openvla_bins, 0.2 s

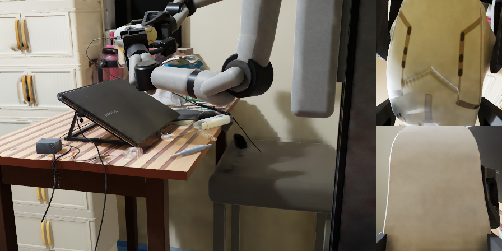R -121 -262 1246, -46 42 -78, 8 89 44, 62. L -164 -248 1229, -29 -56 78, 5 80 60, 61. Camera 307, -1 -97 -24

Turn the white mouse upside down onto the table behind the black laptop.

128 128 129 128 129 128 131 128 128 128 130 128 128 221
